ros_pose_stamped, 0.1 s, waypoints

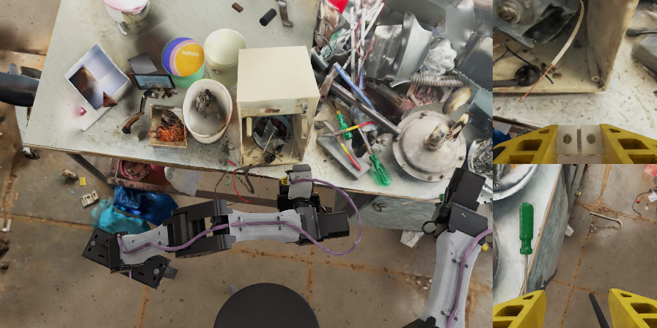R 367 -382 153, 25 -41 -88, -84 -55 2, 45. L 341 -4 51, 74 38 -56, 46 -89 1, 27. Camera 29 -7 1267, 24 10 -97, 40 -92 0
right_pose: {position: {x: 0.3669, y: -0.3820, z: 0.1528}, orientation: {x: 0.852, y: -0.460, z: 0.214, w: 0.126}}
right_gripper: {position: 0.0447}
left_pose: {position: {x: 0.3405, y: -0.0040, z: 0.0509}, orientation: {x: -0.858, y: -0.212, z: -0.456, w: 0.106}}
left_gripper: {position: 0.0270}

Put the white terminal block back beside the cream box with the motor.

right_pose: {position: {x: 0.3673, y: -0.3817, z: 0.1531}, orientation: {x: 0.852, y: -0.460, z: 0.212, w: 0.132}}
right_gripper: {position: 0.0451}
left_pose: {position: {x: 0.3514, y: 0.0074, z: 0.0347}, orientation: {x: -0.858, y: -0.183, z: -0.467, w: 0.110}}
left_gripper: {position: 0.0169}
